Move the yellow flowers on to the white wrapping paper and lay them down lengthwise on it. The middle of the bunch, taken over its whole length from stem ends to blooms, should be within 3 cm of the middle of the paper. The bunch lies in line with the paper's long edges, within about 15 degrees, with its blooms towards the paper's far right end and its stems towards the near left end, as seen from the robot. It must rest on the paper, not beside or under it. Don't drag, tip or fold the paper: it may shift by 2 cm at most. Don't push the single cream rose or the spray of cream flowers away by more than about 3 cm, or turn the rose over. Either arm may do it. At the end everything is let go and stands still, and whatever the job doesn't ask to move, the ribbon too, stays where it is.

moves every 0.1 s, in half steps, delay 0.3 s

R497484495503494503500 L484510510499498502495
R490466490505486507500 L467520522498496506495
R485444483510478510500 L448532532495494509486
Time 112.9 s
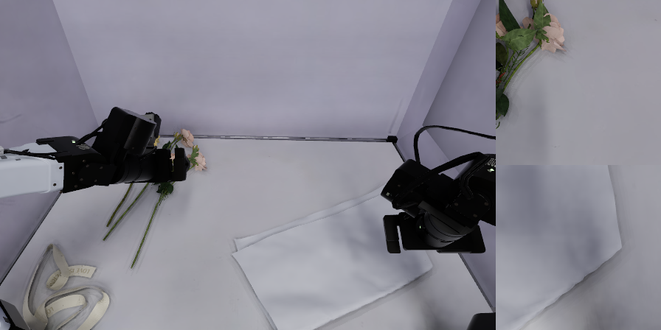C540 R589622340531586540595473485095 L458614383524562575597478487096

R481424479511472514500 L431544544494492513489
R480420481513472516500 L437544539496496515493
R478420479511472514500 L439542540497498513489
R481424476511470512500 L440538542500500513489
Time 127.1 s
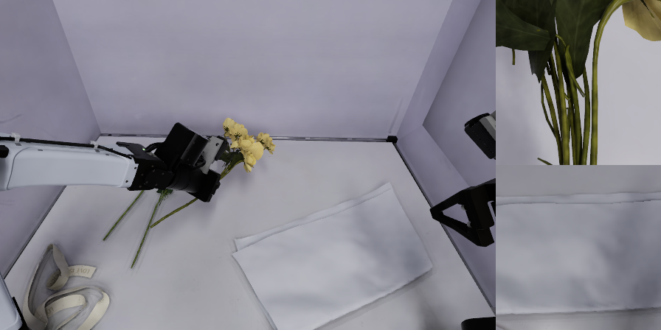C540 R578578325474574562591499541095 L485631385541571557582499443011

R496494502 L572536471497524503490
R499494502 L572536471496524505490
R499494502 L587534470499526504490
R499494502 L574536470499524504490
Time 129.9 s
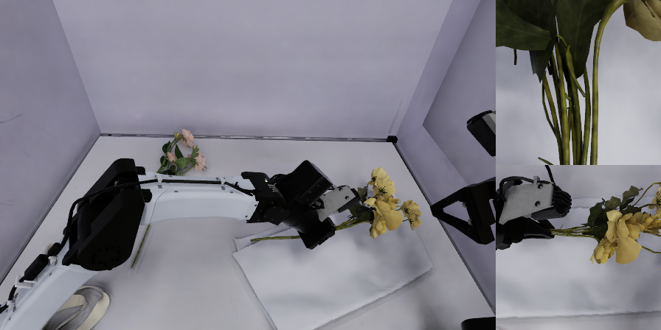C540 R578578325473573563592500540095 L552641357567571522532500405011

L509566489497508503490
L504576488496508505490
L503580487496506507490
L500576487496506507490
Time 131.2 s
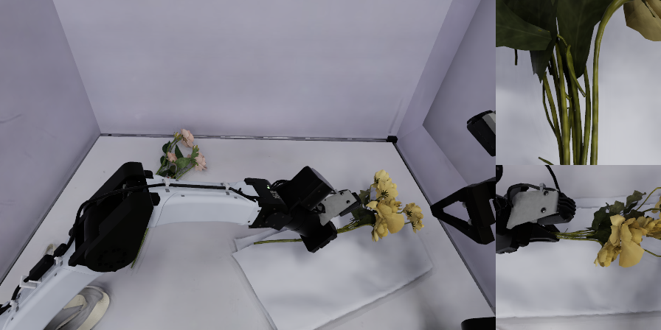C540 R578578325473573563592500540095 L554643358568569522531500405011

L496566486496506507490
L496568486495506509490
L496562486495506509490
L499548489495506506490
L499538489496506505490
L500536490497504503490
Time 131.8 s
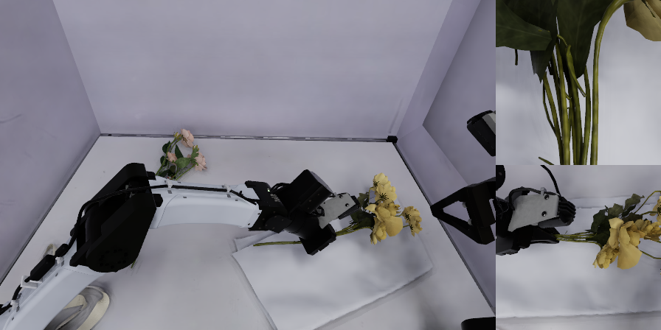C540 R578578325473573563592500540095 L554646357568570522531500405011

L499536492497504503490
L499536492497504503490
L498536490496504505490
L498536490498504506490
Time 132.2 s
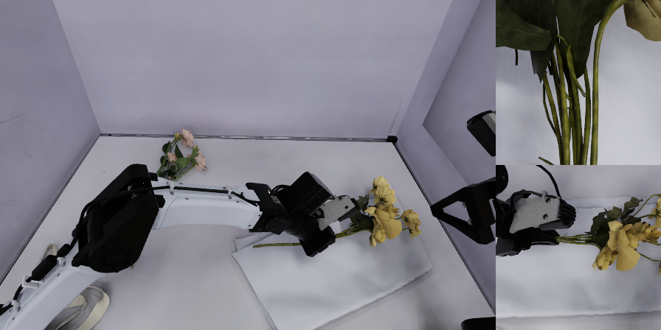C540 R578578325473573563591500540095 L554647357568570521530500405011

L498536490498504506490
L498536490498504506490
L498536490498504506490
L496536492496504505490
L498534493496504505490
L498528493
L498518496
L498512496
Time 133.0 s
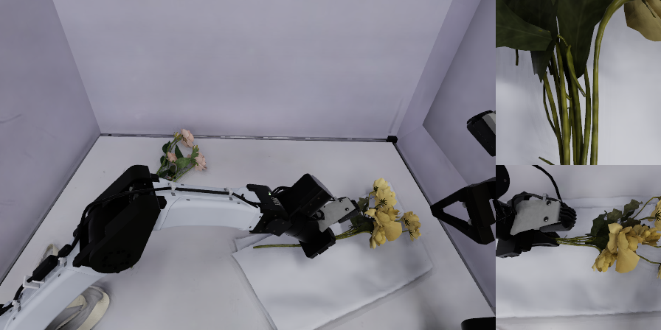C540 R578578325473573563591500540095 L554649357567571521530500404011

L500512497
L500512497
L501518493
L504526488
L506528487
L506532487
L503528490
L501520496
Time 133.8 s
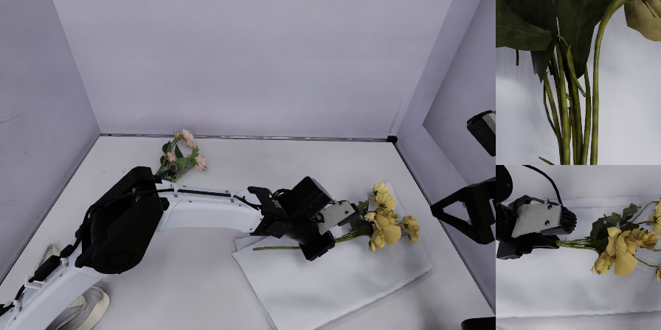C540 R578578325473573563591500540095 L554650356567571520529500404011

L498514499500498500536
L497512500500498500536
L497514500500498500530
L494514501
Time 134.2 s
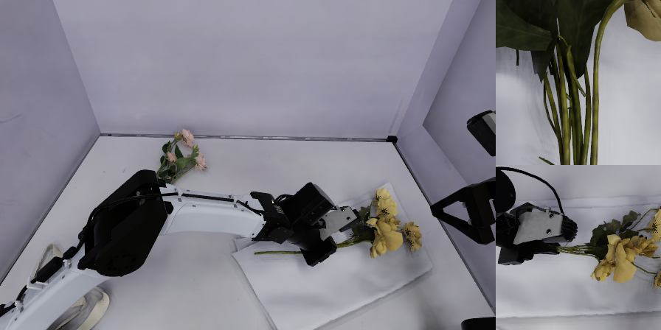C540 R578578325473573563591500540095 L555652354567572519528500404013

L494514501
L493516499
L493516499
L481494495497498503511
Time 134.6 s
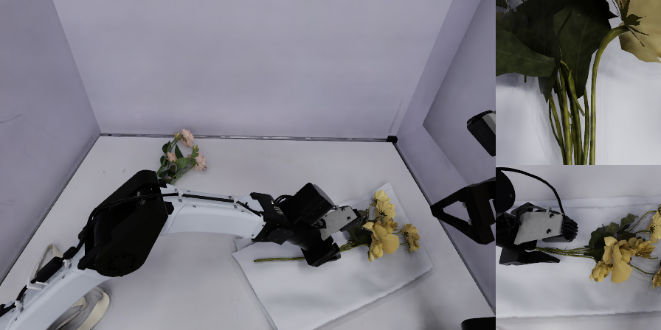C540 R578578325473573563591500540095 L556652354568571519528500404046

L469474493498498506511
L452436486498498506524
L442382486500498500517
L437338485501498496527
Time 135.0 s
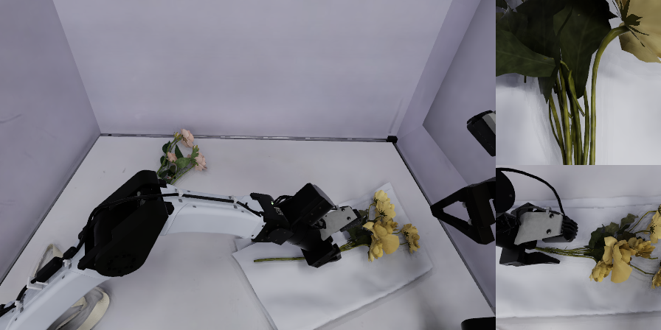C540 R578578325473573563591500540095 L555654354568571519528500404053

L454360493504498493517
L449380492501498496511
L448430491498498506508
L440458488496498512508
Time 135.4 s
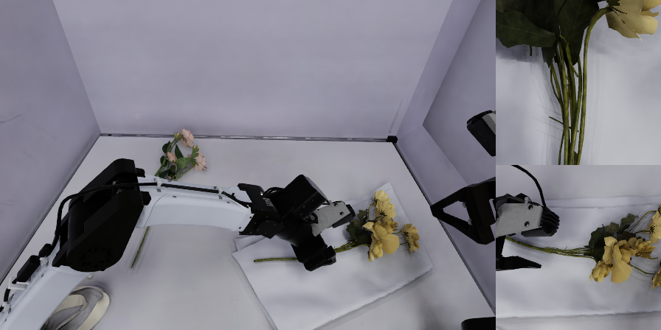C540 R578578325473573563591500540095 L549642351567572519528500404083

L452470492495500509505
L464474497496500507500
L474480500
L479486501
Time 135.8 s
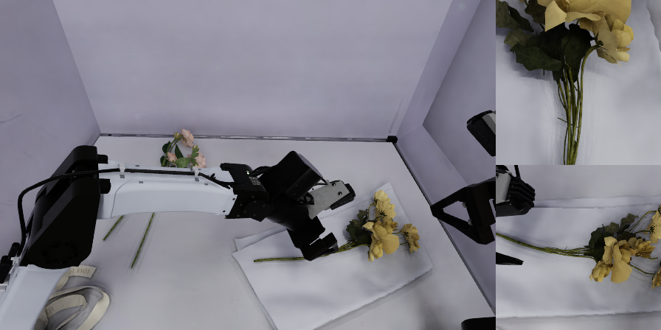C540 R578578325473573563591500540095 L545629350569570520528500404096

L482484500
L485480503
L485480503
L485480503
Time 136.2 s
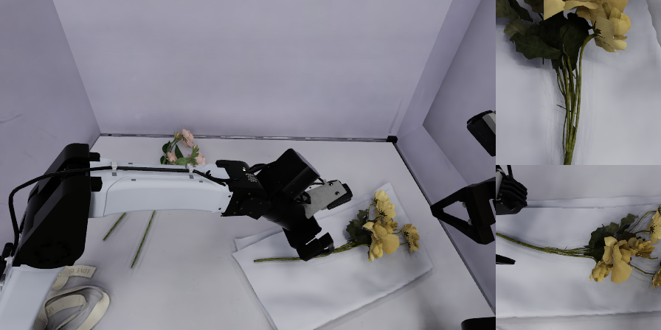C540 R578578325473573563591500540095 L543629349567572519527500404096

L486478501
L486480501
L487478503
L487478503
L486478501
L486478504
L487478503
L487478503
L486478504
L486478504
L487478503
L487478503
L487478503
L487478503
L487478503
L487478503
L487478503
L491476505
L494480508
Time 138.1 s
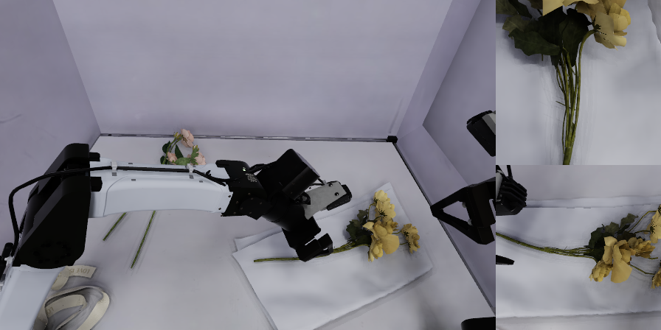C540 R578578325473573563591500540095 L542629349566573519527500404096

L496488507
L496494507
L496494507
L496494507
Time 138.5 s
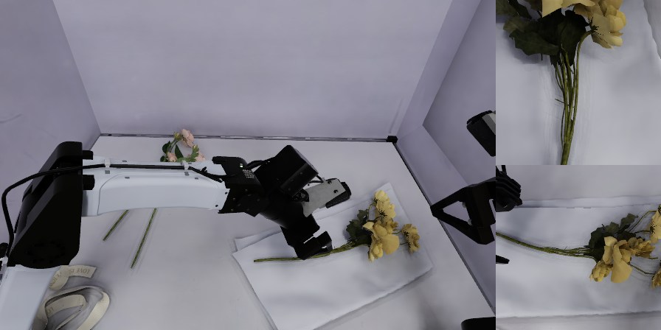C540 R578578325473573563591500540095 L541627348566572518527499404096

L496494507
L496494507
L496494507
L496494507
L498494506
L499494504
L500496500
hold
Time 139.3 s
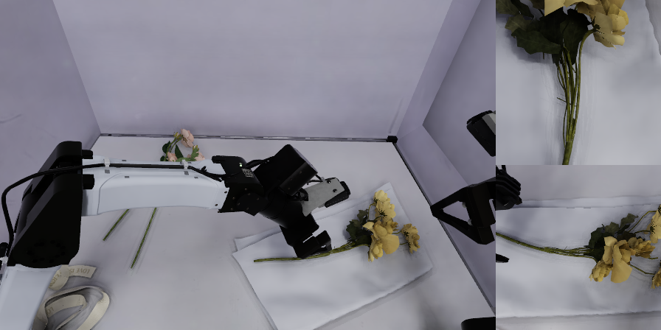C540 R578578325473573563591500540095 L541627349566573518527499404096

hold
hold
hold
hold
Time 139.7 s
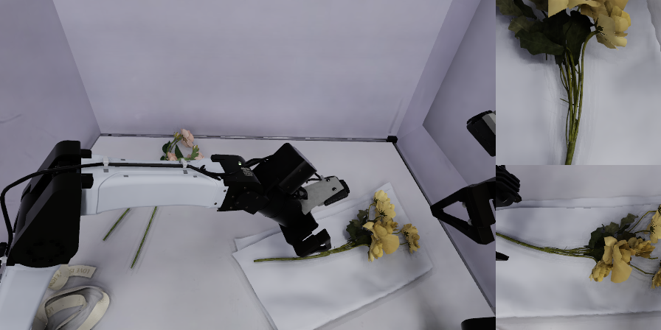C540 R578578325473573563591500540095 L541627349566572519528499404096

done
